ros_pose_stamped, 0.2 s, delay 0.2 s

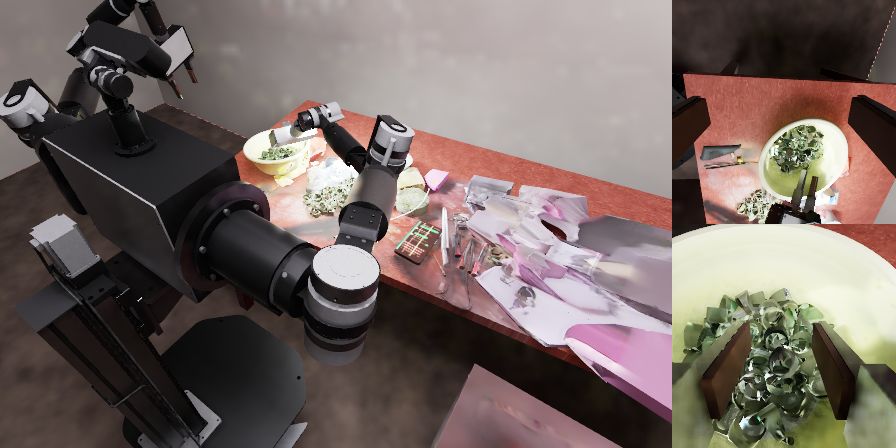R 593 205 112, 38 64 -67, 86 -51 0, 34. L 426 455 314, 21 3 -98, 96 19 21, 74. Camera -273 -624 872, 58 41 -70, 58 -82 0
right_pose: {position: {x: 0.5934, y: 0.2047, z: 0.1116}, orientation: {x: -0.793, y: -0.454, z: -0.353, w: 0.201}}
right_gripper: {position: 0.0339}
left_pose: {position: {x: 0.4265, y: 0.4551, z: 0.3137}, orientation: {x: 0.630, y: 0.769, z: 0.079, w: 0.070}}
left_gripper: {position: 0.0738}

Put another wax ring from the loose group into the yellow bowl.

right_pose: {position: {x: 0.5705, y: 0.1423, z: 0.1877}, orientation: {x: -0.802, y: -0.527, z: -0.245, w: 0.139}}
right_gripper: {position: 0.0271}
left_pose: {position: {x: 0.4264, y: 0.4551, z: 0.3135}, orientation: {x: 0.630, y: 0.769, z: 0.079, w: 0.070}}
left_gripper: {position: 0.0735}
